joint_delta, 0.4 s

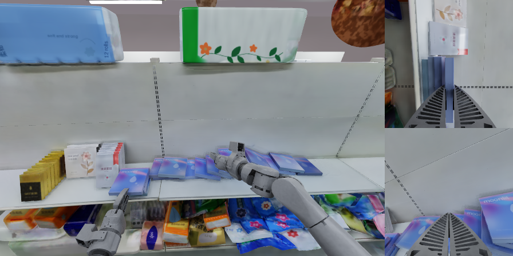R joints -68 -28 -15 -116 58 -33 -20, 529 -86 168, 86 36 -35, 23 -90 -36, 0. L joints 104 31 13 -105 -118 -20 -25, 374 307 79, 100 3 -4, 4 0 100, 16. Base. Camera -109 25 649, 89 -2 -46, -2 -100 0

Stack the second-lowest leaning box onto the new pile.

L471486515517504491518484 B500500500
